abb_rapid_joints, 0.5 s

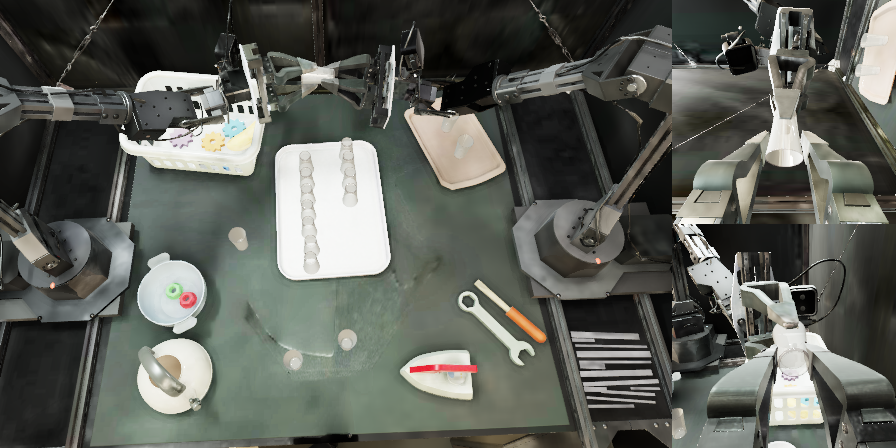R joints -40 10 37 144 63 -157, 243 -17 255, 15 98 17, 99 -15 0, 26. L joints 35 4 37 -154 45 72, 244 13 255, 33 -95 0, 0 0 -100, 39. Camera -295 -3 842, 41 -2 -91, -5 -100 0
T_ROB_R: MoveAbsJ [-40.1,9.9,36.5,143.8,62.7,-157.3], vmax, fine, tool0;
T_ROB_R: g_MoveTo 25.7;
T_ROB_L: MoveAbsJ [35.2,3.8,37.1,-153.6,44.5,72.0], vmax, fine, tool0;
T_ROB_L: g_MoveTo 39.3;

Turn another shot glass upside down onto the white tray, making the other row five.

T_ROB_R: MoveAbsJ [-42.1,-1.4,43.1,138.8,50.5,-145.8], vmax, fine, tool0;
T_ROB_R: g_MoveTo 20.1;
T_ROB_L: MoveAbsJ [38.9,-1.6,36.9,-136.2,35.3,61.1], vmax, fine, tool0;
T_ROB_L: g_MoveTo 52.1;
